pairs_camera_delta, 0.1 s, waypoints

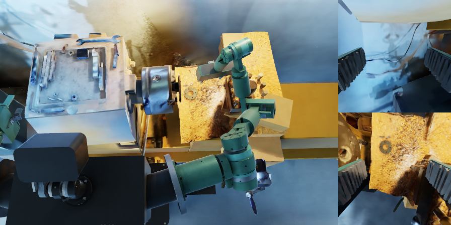R 188 -156 1151, -2 13 99, 98 -21 5, 80. L -702 -38 1154, -2 -75 66, -2 66 75, 80. Camera 1308, 1 -33 -94

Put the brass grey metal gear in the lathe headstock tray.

R: position x=-19 y=+7 z=+30 rotation rx=-1.9 ry=+2.0 rz=+21.1 | L: position x=+0 y=+0 z=+0 rotation rx=+0.0 ry=+0.1 rz=-0.1
